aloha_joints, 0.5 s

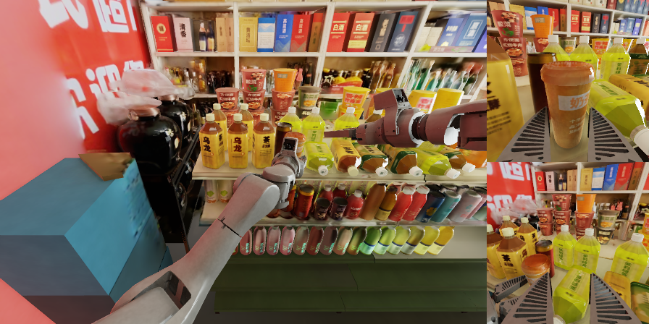R joints -61 -60 17 -123 81 -62 -10, 511 -280 183, 85 31 -43, 35 -94 0, 70. L joints 50 -4 39 -103 -21 46 29, 559 -158 64, 90 -34 -29, -35 -94 1, 72. Base. Camera -97 28 446, 85 1 -53, 1 -100 0
[0.865, -0.072, 0.675, -1.791, -0.365, 0.796, 0.511, 0.60, -1.062, -1.042, 0.295, -2.148, 1.413, -1.085, -0.175, 0.58, 0.000, 0.000, 0.000]

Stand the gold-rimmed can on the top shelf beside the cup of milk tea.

[0.946, -0.040, 0.676, -1.994, -0.369, 0.905, 0.559, 0.61, -1.062, -1.042, 0.295, -2.148, 1.413, -1.085, -0.175, 0.58, 0.000, 0.000, 0.000]
